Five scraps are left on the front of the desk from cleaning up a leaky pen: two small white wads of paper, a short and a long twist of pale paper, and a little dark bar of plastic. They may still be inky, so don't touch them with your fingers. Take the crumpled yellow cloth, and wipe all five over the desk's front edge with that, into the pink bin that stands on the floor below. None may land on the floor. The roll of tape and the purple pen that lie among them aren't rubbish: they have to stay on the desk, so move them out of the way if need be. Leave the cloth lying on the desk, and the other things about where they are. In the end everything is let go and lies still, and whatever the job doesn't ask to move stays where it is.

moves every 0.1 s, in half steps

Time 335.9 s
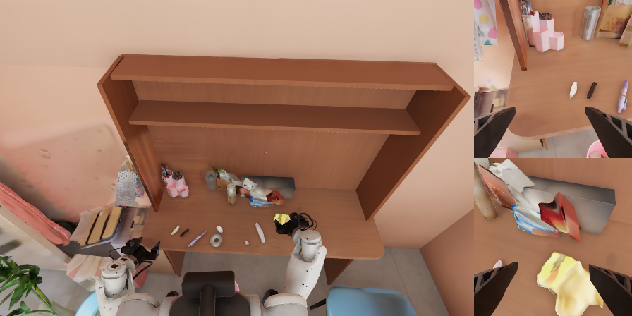C547 R563765402479559578596498527080e544760289 L410763375517558580597503477081e427753257

R471506493498498500500 L517506504498506500494
R442512488496494498500 L531512507496512502494
R432514486496492498500 L535514508494514503500
R436514483496494498500e456502487 L537514508494514503494
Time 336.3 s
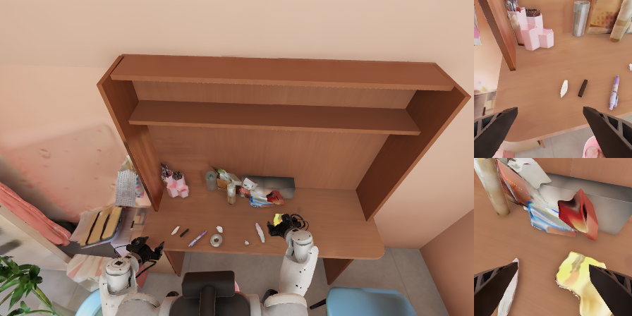C547 R553767400477561576595497531080e540760286 L415765377522560576595503470074e425753258

R432514484494494499500e448500488 L537514510496514502494
R428512486496494502500 L537514508496512500500
R430512486496494502500 L535514508494512501494
R430516482494494499500 L537514510494514503494
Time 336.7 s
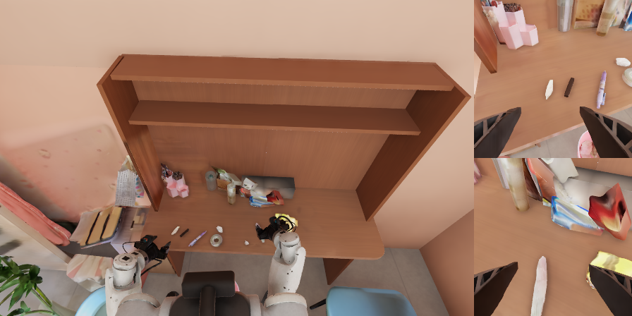C547 R539769397474564573594498535080e532760283 L423768378529563572592503461066e421753260

R434512483496494498500e454494487 L535512510496514502500e496506523
R436512485496494500500e454494485 L537512508496514500494e500508522
R455508491e485498490 L523506507498508500494e500504514
R456510489496496500500 L523508507496508502500
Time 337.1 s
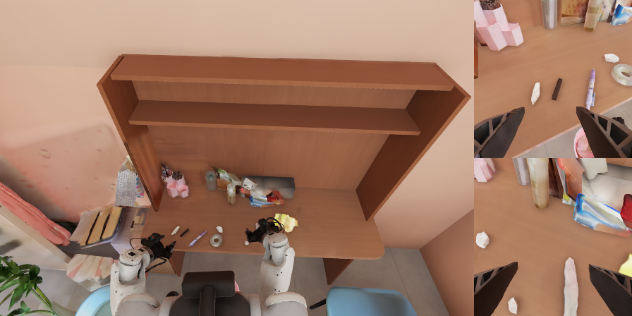C547 R528771394472566570592499538080e527760281 L429770380533565568588503453059e420754263

R475508491e507500489 L515506504498506500500e493502511
R463506492498496500500 L521506506498508500500
R479504494e499500492 L513506505498504500494e497502508
R461508490496496498500 L521508506496508502494
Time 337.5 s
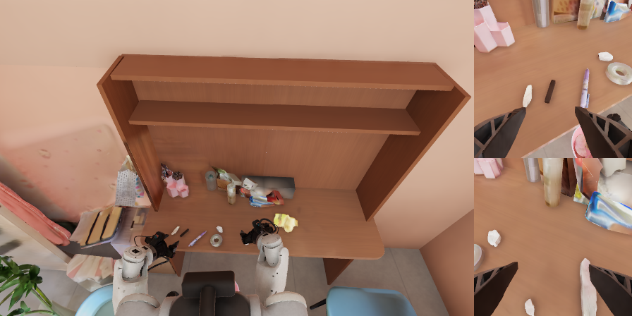C547 R522773393471567568591499540080e526759279 L433772381536567565586503449055e419754265

R473506493e503500492 L515508504498506502500e497502510
R457508491498496500500 L523508505498508500500
R450512487498496498500 L529512507496510500500
R462508488e501500492 L521506506496506500494e496502517
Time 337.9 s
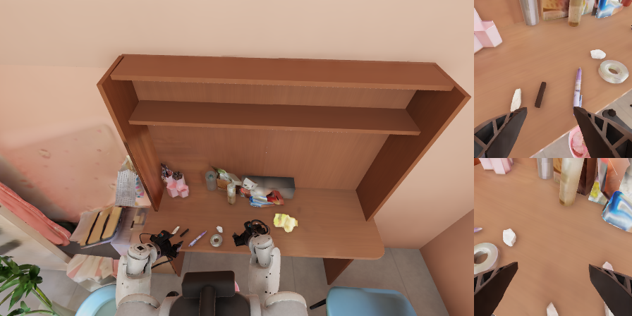C547 R513774391470568566590499543080e525759277 L437773381539568562583502444053e418755268

R460510488496496500500 L523508505496508502494
R475508493e508502497 L517506504498506500500e499502512
R457510491496496498500 L523508505496508500500
R473510493e502500498 L515506504498506500500e500502514
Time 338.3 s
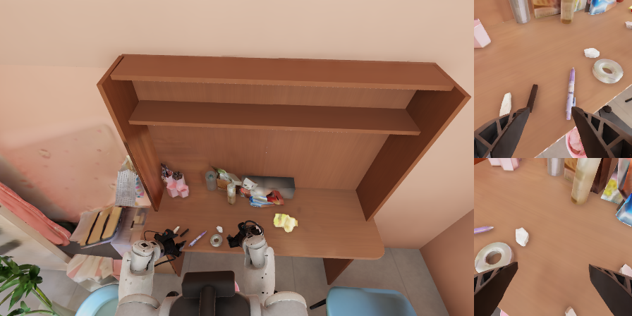C547 R506775389469570564589498545080e525759276 L441775382542570558580502440049e417755271

R483504496 L506502503
hold
hold
hold
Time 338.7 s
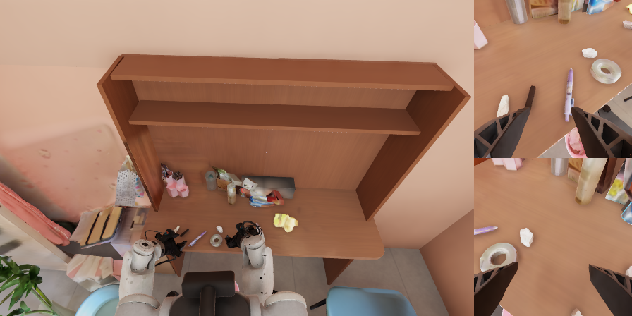C547 R505776389469570564589498545080e525759276 L442775382542570558580502440049e417755272

R473506491502486504500 L515506504498506502488
R446510484505470508500 L533512508496512502488
R443516480505468508500 L539514510494514503494
R456514483504474504500e491498489 L531512509494512503500
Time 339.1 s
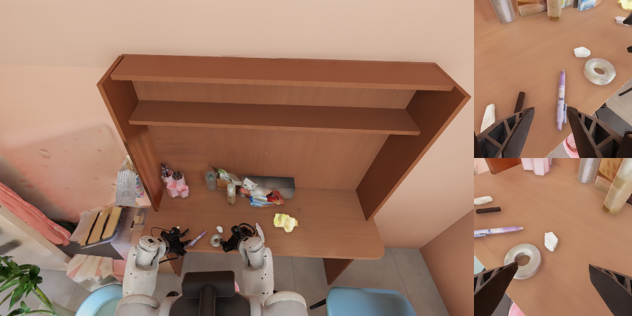C547 R496777387454566560579500561080e527759274 L448777384545572552575501434037e416755276

R462510484504480504500e485496492 L525508507496510502500e509506523
R477504493502490504500 L515504504e515506512
R483506494500492502500 L515502504500504498500
R479504494502490502500 L513506505500504500500
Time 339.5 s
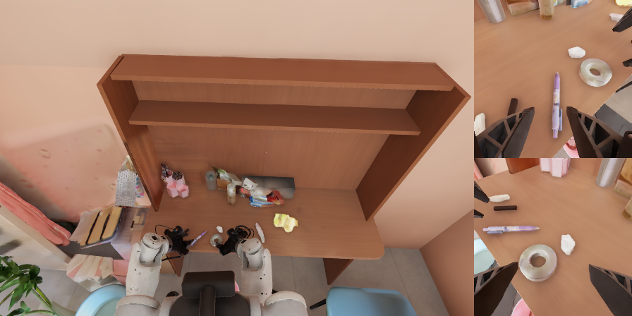C547 R491778385448564556574501568080e525759274 L451778385547573549572501431037e417756279

R479504494502490502500 L514506502498504500500
R483504494502490502500 L512504503
R485502496502492502500 L508502503498504502500
R490502497502494502500 L506502501
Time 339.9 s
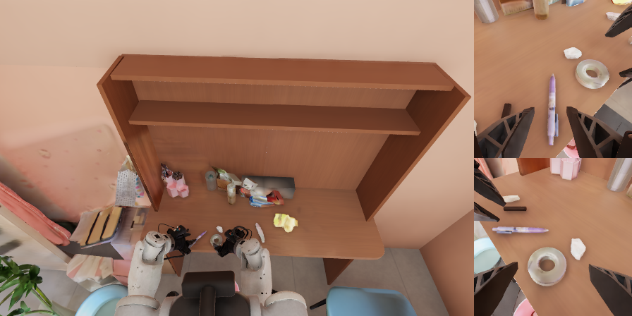C547 R487779384444562554570500572080e526759274 L453779385548574548570501429037e416756281

R490502497500494502500 L506502501
R490502497500494500500 L506504501498502500500
R490500497502494500500 L506504503
R492500497 L504502502
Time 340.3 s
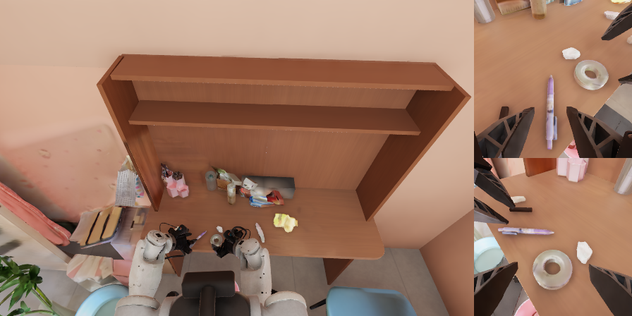C547 R485779383441562552567500574080e526759274 L454779386548574546569500428037e416756282

R496502498
hold
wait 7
R496514502489504489494 L511522511
R493530507479506478494 L523542524
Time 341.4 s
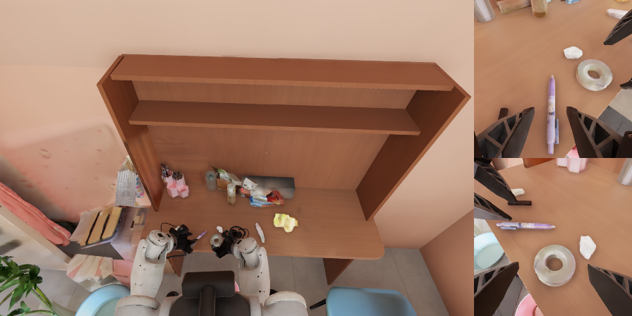C547 R485782383446568549568501573076e527759276 L455782387547575547570501428037e417757282

R489526511484504482494 L520540514
R493524513490504487500e489500529 L506526503
R497514506495502492500e498500516 L500512500e514504498
R492512503 L500514498e518504496
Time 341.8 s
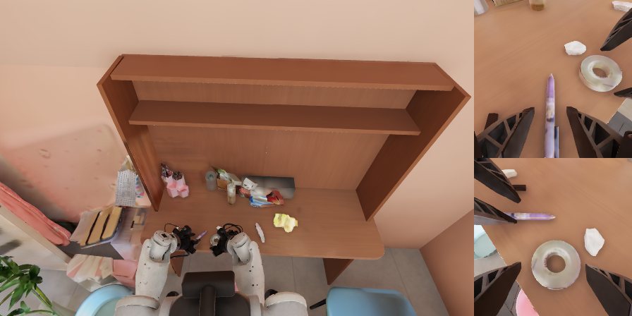C547 R483787384453575545570500572072e526760281 L457787389548575547569501428037e421758283

R500510504e502500500 L502510498e510502497
R500518500 L500516498
R500512502500500500472 L500510498500502500463
R502506500498500500472 L502506498500502498463
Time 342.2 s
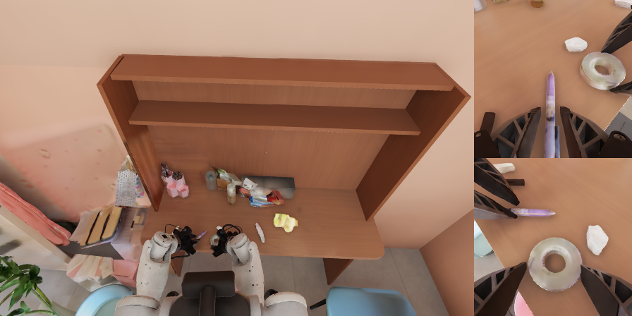C547 R483789384453576545569500572053e526760281 L457789389548574547569501428016e422758283

R502498502500500502484 L502502498500500498478
L500502498498500500493
L500502498498500500493
L500502498500500500494
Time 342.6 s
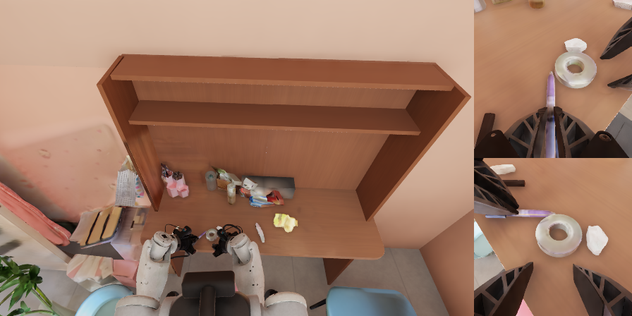C547 R483789384452575545569501572044e527760281 L457789389548574547569501428008e422758283

hold
R506464497 L500468498
R507430493 L500432498
R504446500e502500514 L500444504
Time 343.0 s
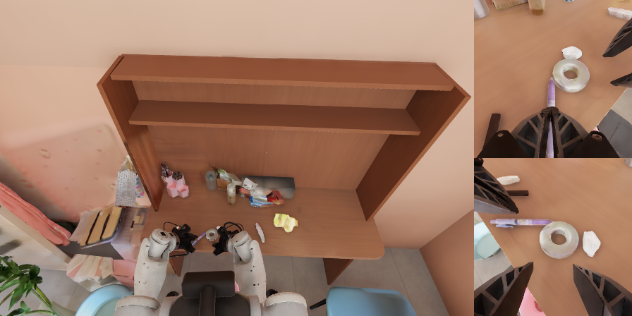C547 R484782383452576545570501572044e528760283 L457782388548575546569500428000e420757284

R504480504e488498503 L501476506
R498496500
R500500500 L500500500
hold
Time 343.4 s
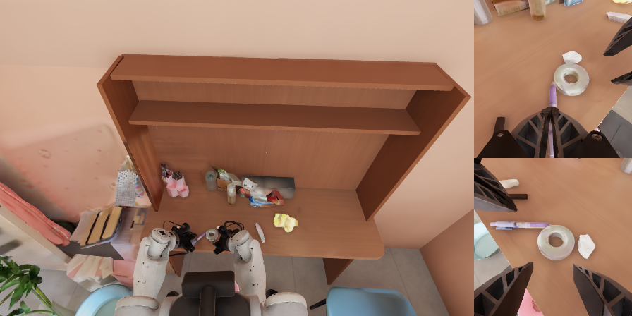C547 R484781384452575545570501572044e528760283 L457781388548574546569500428000e419757285

hold
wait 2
R527492505 L502504500500500500530
R556482512500496502500 L504510500500500500530
R568478518504496500500 L504514500500500498521
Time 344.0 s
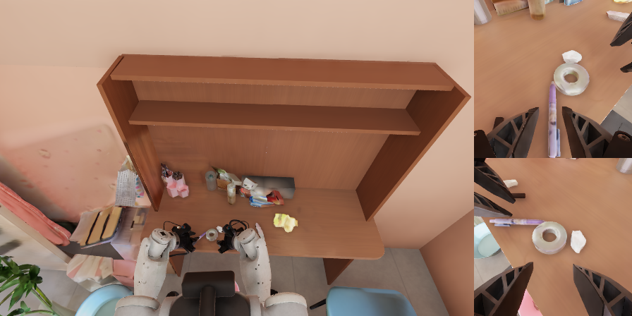C547 R491779385450575544568502573044e531760285 L457782388548574547569501428028e420757284

R571480520504496498500e531502521 L504520498
R568480518502494500500e533500522 L502524498
R567480519504496502500 L500526498
R568484518504496500500 L500522500
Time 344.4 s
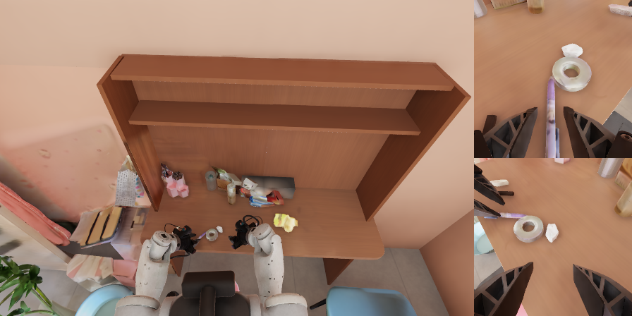C547 R504775388447573544565501576044e539760289 L458786388549574547569500428030e422758283

R570488516502496500500 L500520500e520504498
R570488518502496500500e575492522 L500516500e522504498
R570490518502496500500e583488519 L502512498
R583494519502496496500 L500510498
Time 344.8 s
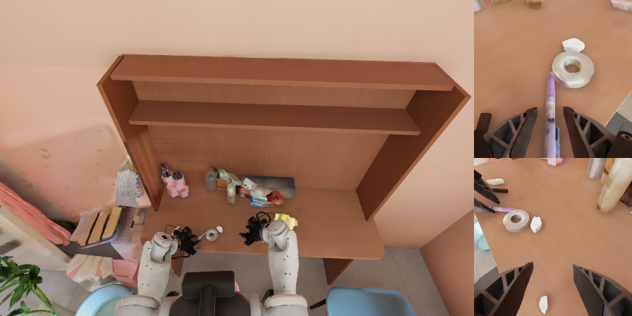C547 R517772391444572542562502578044e550759293 L458789388549574546569500428030e425758282

R576494518502496498500 L500510500
R570494516502496500500 L500506500498498500470
R572496516502496500500e570478510 L500502500498500500470
R570496516502496500500e576474510 L500500500500500500485
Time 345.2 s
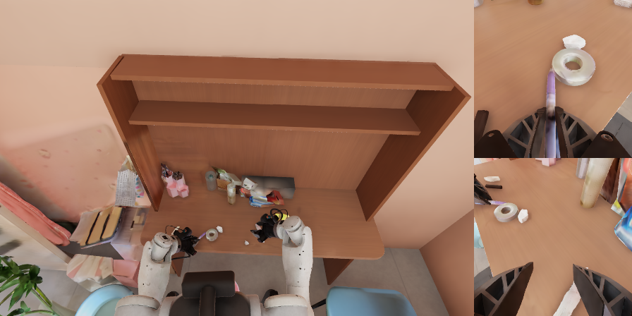C547 R530771394441570541559502581044e560756296 L458790388549574546569499428010e425758282

R580500517500496496495 L500500502500500500492e510502501
R580498517500496498495 L500500502500500500492
R572494518502496500500 L500500500500500500492
R570494518502496500500e559466509
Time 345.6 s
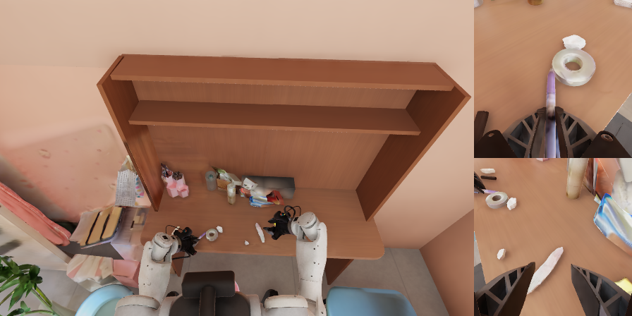C547 R544771397439569540556501583040e569751299 L458790388548574546569500428010e426759282

R572494518502496502500e567460509
R580498515
R576496516502498498500 L500486500
R570494516502494500500e548458517 L500476500
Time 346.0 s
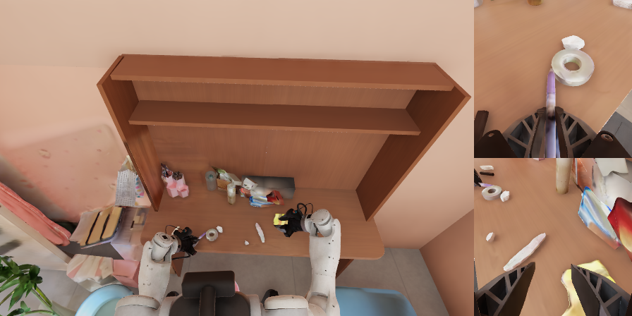C547 R557770400437568538552501585040e579745301 L458789388549574546569499428010e426759282

R566492517e552454514 L500470502
R553496510 L500482502
R541496509500498500495 L500484502
R533498508500496502495 L500486500
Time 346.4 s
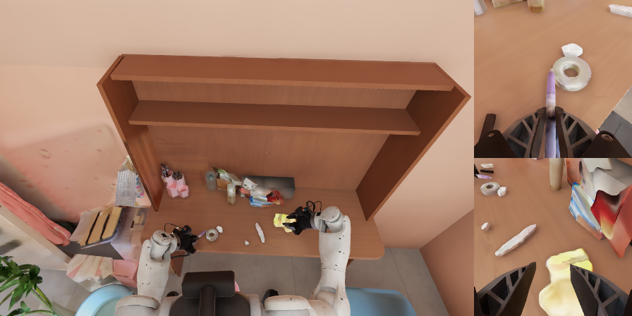C547 R567770401436568537551501586037e585739303 L458785388549574546569499428010e425758283

R533494508e534464502 L500484502
R527494507e538462498 L500488500
R534500502 L500490502
R525498505502500498500 L500492500
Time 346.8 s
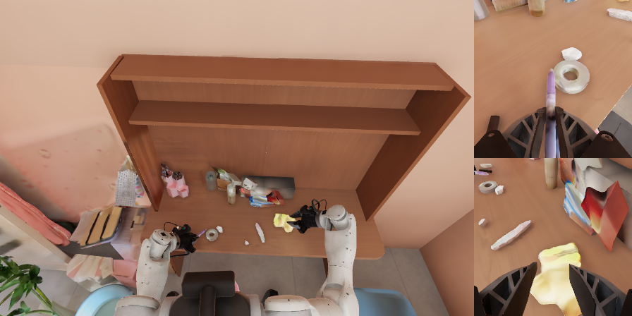C547 R572769403436567537550500586036e590734304 L458783388549574546569499428010e424758284

R515498504 L500492500
R512498503e524470499 L500494500
R512498503e530464497 L500494502
R524500499500498496500 L502494502
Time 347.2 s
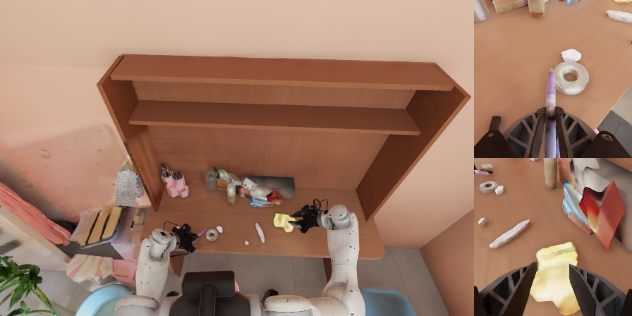C547 R573769403435567537550500587036e593730304 L458782388549574546569499428010e423758284

R520498502 L502492500
R510498501 L500494500
R504498502e514480498
Re514482496
